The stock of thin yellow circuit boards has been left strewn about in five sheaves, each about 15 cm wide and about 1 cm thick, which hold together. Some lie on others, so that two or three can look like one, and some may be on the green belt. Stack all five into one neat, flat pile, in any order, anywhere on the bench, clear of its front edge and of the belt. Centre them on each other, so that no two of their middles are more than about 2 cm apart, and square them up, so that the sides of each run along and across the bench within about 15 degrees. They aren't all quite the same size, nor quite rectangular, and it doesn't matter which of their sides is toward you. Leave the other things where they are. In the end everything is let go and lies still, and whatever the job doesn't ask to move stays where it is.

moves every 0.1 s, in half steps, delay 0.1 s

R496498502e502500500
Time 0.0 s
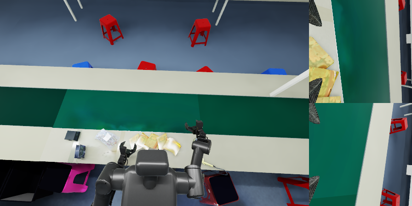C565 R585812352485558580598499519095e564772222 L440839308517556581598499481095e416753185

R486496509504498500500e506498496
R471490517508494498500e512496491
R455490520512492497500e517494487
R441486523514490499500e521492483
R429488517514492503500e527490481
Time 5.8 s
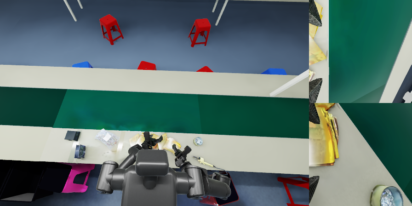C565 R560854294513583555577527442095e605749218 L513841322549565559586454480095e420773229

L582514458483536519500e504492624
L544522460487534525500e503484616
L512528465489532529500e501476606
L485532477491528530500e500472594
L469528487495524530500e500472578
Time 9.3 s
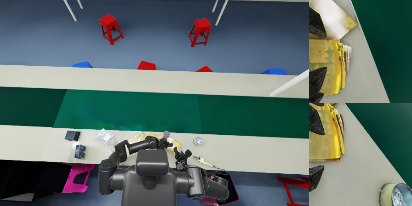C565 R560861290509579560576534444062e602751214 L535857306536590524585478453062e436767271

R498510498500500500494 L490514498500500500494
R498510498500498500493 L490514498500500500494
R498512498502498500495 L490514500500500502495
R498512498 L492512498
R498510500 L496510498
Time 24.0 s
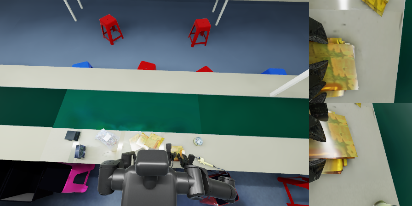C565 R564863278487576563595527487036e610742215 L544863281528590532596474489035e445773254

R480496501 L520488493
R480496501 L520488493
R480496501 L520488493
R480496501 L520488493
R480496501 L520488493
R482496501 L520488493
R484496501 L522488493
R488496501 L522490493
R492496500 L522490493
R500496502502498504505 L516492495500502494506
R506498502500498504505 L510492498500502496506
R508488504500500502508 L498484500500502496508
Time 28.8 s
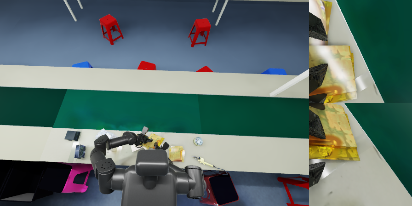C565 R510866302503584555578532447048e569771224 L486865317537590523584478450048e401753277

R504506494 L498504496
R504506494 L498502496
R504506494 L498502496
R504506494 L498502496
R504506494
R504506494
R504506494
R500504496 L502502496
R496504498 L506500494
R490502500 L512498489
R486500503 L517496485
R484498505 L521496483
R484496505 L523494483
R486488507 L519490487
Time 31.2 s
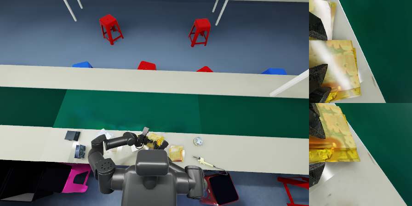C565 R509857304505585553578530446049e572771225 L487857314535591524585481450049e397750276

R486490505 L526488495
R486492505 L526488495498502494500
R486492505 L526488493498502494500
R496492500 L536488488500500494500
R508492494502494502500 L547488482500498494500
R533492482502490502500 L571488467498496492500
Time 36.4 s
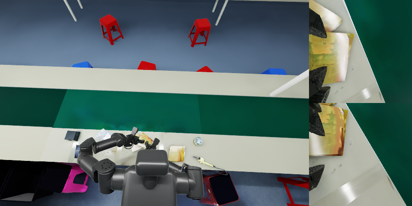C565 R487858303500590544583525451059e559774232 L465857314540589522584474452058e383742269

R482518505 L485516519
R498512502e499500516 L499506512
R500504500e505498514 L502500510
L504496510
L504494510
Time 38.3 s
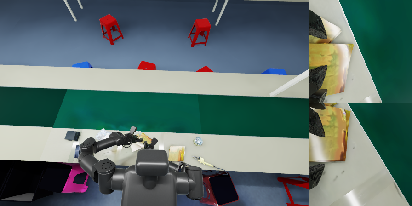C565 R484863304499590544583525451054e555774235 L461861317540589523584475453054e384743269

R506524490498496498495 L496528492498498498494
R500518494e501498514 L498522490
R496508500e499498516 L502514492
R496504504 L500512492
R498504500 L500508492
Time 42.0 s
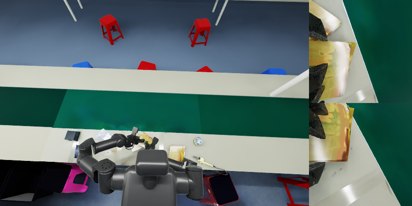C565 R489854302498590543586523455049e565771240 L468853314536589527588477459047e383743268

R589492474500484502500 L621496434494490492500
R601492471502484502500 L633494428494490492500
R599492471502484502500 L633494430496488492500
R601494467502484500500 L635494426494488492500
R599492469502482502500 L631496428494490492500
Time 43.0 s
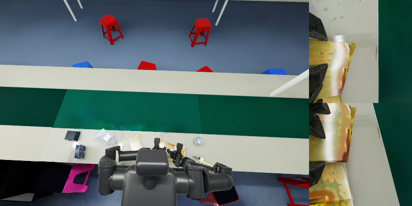C565 R540855286489591541595521478049e610744231 L517853293529589535595475483048e416768262

R587496468500484504500 L625496430496490494500
R569504473500486502500 L607502441496494494500
R551510478500488502500 L592508448496496492500
R521514487500492504500 L560512465498496494500
R504516492500496504500 L545512472
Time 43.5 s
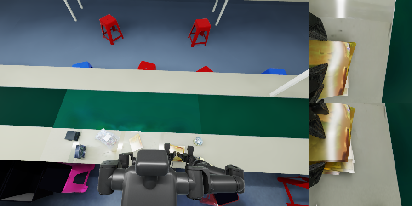C565 R565857279485591539598520490049e619728229 L542855282527589538596474494048e441774253

R486510497502496506500 L527508483
R476506499502498506500 L519502487
R474500499500498506500 L518496489
R474498499 L518494489
R474496501 L518492489
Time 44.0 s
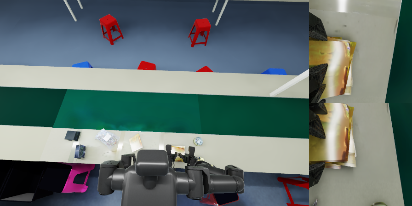C565 R568859278485591539598520491049e619728229 L544858281526589537596474495048e445774251

R476496501 L518490491
R476496501 L520490491
R474496501 L520490491
R476496501 L518490491
R476496501 L518490491
R478496503 L516492491
R480496503 L514492491
R488498503500498506504 L508494494500502494505
R496498502 L504496494500502496505
R500488504502498502507 L496490496500502498508
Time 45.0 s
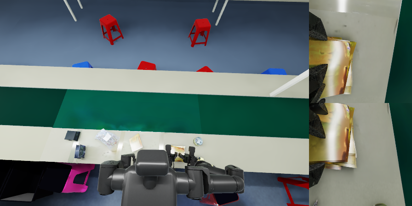C565 R567859278483591538597522492051e619728229 L544858281527589537596472495050e443774251

R504482506502500500506 L488484499500502498506
R482476511502498500505 L464482504500498500505
R461472516502496500500 L448478506
R421474528506492502500 L425482513498494502500
R395480535508490502500 L405486520498490502500
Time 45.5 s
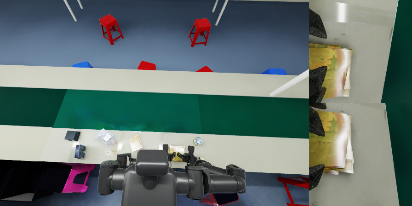C565 R565855279483591539598521493058e620726229 L538853281528588538596472495057e437774252

R370488536508488504500 L387496523500488502500
R362492540508488504500 L379500522500488502500
R358494543508488506495 L377502518498488502495
R356494543510488506495 L379502520498488502500
R362496540510488504495 L379502522498488502495
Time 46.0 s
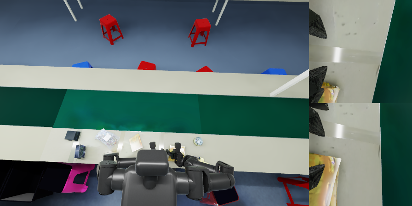C565 R537853287479588543598521504057e612741233 L510852287522589540596474505057e413770252

R358496539508488504500 L377502522498486502500
R360494541508488504500 L377500522498486502500
R358492541508488504500 L377502520498488504500
R360492539508488504500 L377502522498488504500
R358492539510486504500 L377502522498488502500
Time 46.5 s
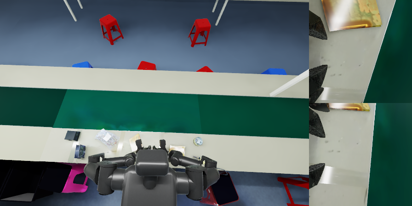C565 R501853298474585547596520517053e591759243 L476852294515590541595476518052e390758249

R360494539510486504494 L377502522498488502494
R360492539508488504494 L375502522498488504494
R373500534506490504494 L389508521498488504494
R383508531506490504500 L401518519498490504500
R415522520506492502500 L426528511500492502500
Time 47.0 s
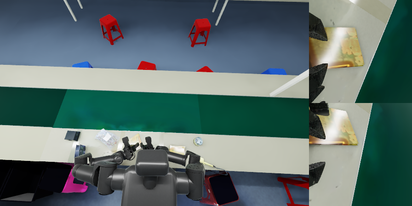C565 R470854307468581549594521528047e568768252 L447853301509591541593478528047e377745247

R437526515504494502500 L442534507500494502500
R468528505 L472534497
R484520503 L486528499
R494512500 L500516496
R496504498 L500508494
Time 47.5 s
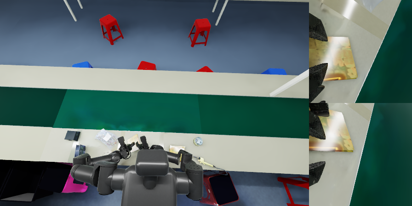C565 R460860309466579550593520531046e556770254 L437860303507590542593479531046e375743247

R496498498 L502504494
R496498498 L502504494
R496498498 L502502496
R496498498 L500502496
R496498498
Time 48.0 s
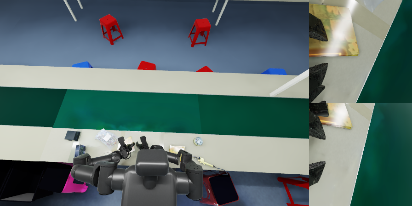C565 R460860309466579550593520531046e556770254 L437860302507591542593479531046e376744247

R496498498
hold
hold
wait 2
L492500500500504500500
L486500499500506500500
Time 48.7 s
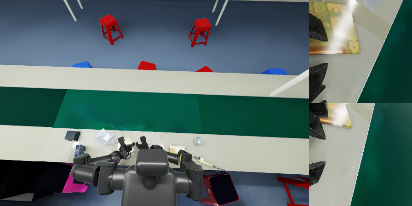C565 R459860309465579550593521532046e556770254 L437860302507591541593478531046e375743247

L476500501504516502505
L474500503506526502505
L468504505508536504511
L470506509510544504509
L470508509510548504514
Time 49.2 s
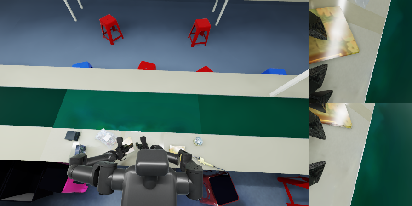C565 R459860309465579550593521532046e556770254 L433861302517589543597477507053e372738247

L470508511510550506510
L472508511512550505514
L475508513512550503510
L472510509510550504514
L473508513512550503510
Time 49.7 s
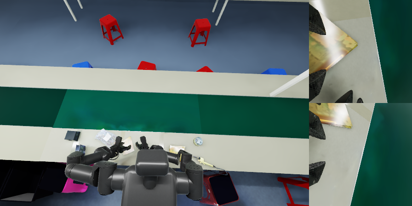C565 R459860309465579550593521532046e556770254 L428863303536585538589481459071e370734249

L473508513512548503514
L475508513510548504510
L481508513510542504512
L483506515510536502508
L490504508506524502507
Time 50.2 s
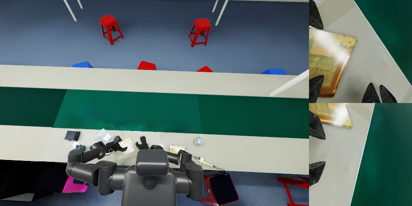C565 R459860309465579550593521532046e556770254 L423865304549583527564488424089e371734252

L490502508504514502500
L500500506502508500500
L498500506
L502498504
hold
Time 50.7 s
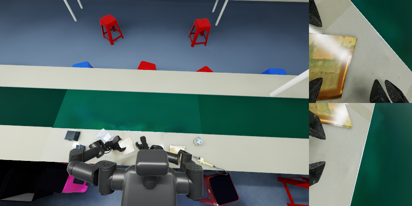C565 R459860309465579550593521532046e556770254 L422866305551583524556490418094e372736253

hold
L504500504502498500500
L506504506504494500500
L506510504
L504514500
L500512500
L500512498
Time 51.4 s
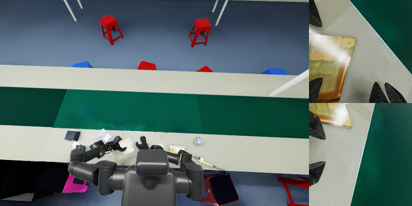C565 R459860309465579550593521532046e556770254 L423868306550582527558491419094e373737253

L502514500
L502516498
L502514498
L500514498
L500514498
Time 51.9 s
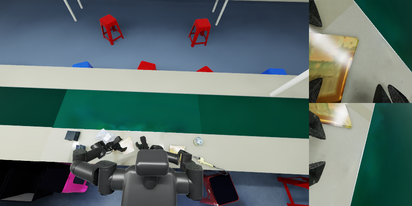C565 R459860309465579550593521532046e556770254 L423871306550582527558491419094e375740254

L500514498
L500512498
L500500500
L500500500500500500500
L500498500
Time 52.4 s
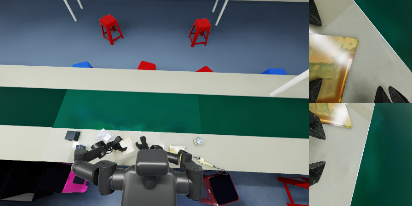C565 R459860309465579550593521532046e556770254 L423872307550582528558491419096e376742254

hold
hold
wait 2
L500500496
L500500492
L505500484498496502500
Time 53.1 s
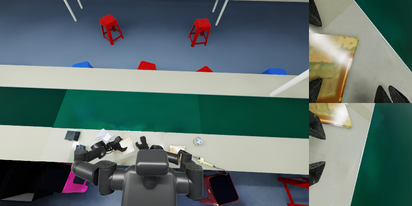C565 R459860309465579550593521532046e556770254 L423872306551582528558491419095e376741253

L511498475496494502500
L528498459496486500500
L536500450498476500500
L549502436498474498500
L551502436498472498500
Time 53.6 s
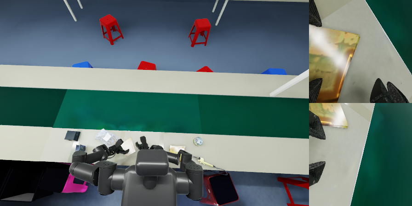C565 R459860309465579550593521532046e556770254 L427872301546583533567492426095e374740251

L542500450498478498500
L534500462498486498500
L517502481498494498500
L510502492
L504502496
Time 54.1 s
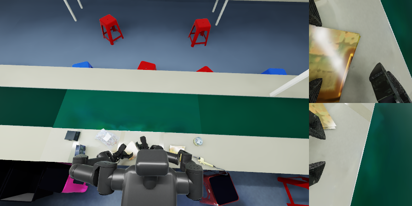C565 R459860309465579550593521532046e556770254 L435872291540583539578491439095e374741247

L502502496
L502502498
L502502498
L502502498
L502500498
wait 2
L500492498
L496486500
R498500496500498500500 L490476504500490500500
R496500492 L484470509500482500500
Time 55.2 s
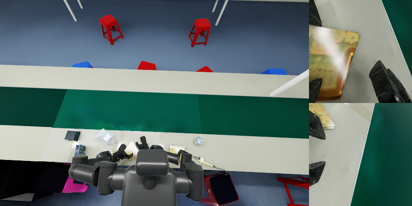C565 R459860309465579550593521532046e556770254 L435870290540583539579490440095e373740246

R491500486500492500500 L488470501496472498490
R487500481500490500500 L486472499494460496490
R487500479500488500500 L492478490494452494484
R487502477500488500500 L491486484492448496488
R487500477502488498500 L493490478492448496484
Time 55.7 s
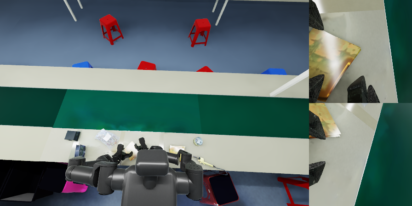C565 R455860304461579547590521539046e556770254 L432865288528585546594485470082e371737243

R485500475502488498500 L497488482492446494489
R483500475500486500500 L495488480490446494485
R483500475500486500500 L495488482492446494489
R485500479500488500500 L495488482492446494485
R483500475500488500500 L495490480492446494489
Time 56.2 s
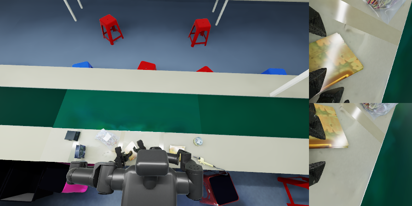C565 R451860297456579542585521549046e556770255 L430862283508588547596480520062e372740239

R485498479500488500500 L495488486494452494487
R485498481500490500500 L497490486494458496491
R492498490502494500500 L496492492496470498492
R494500492502496500500 L500494496498482498495
R498500496 L494498502498490500500
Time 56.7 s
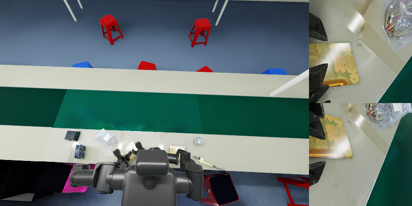C565 R448860293453579539581521555046e555769256 L430861279496591542582479553047e375745235

L496498504
L494496506
L494496506
L494498506
L492498506
